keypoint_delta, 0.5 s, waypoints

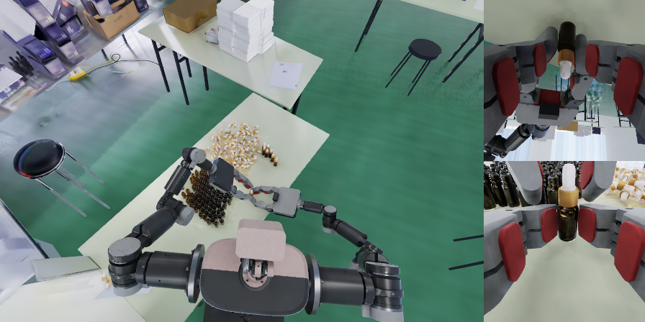R 66 1265 541, -89 32 33, 36 3 93, 23. L 58 1234 542, 68 72 -13, 14 5 99, 51. Camera 1300, 1 86 51, 100 -1 0

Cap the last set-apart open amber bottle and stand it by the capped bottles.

R504498504502499504499499496 L482432504499499496500501505
